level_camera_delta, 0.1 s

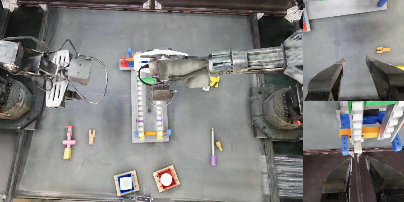R 29 628 346, -4 81 59, -100 -2 -4, 23. L -192 611 217, 40 91 -2, -3 -1 -100, 35. Camera 784, 1 96 29, 100 -1 0

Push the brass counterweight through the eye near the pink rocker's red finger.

R499498499500499501499 L500500500500500500501
